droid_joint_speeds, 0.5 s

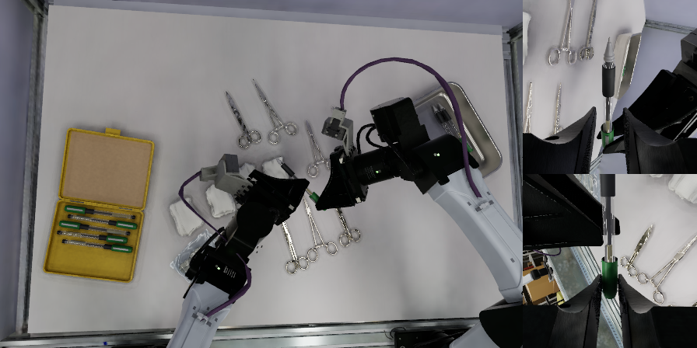R joints 24 123 104 -59 -53 -3, 324 -9 143, -23 78 -59, 44 -46 -77, 15. L joints -31 91 41 24 6 -85, 353 40 143, 72 -54 -44, 33 -29 90, 25. Camera 303 199 850, 10 -13 -99, -1 -99 13

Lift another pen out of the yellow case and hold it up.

[-0.18, -0.02, 0.05, -0.19, 0.11, -0.22, 1.00, 0.20, -0.49, -0.13, -0.53, 0.11, 0.18, 0.69]
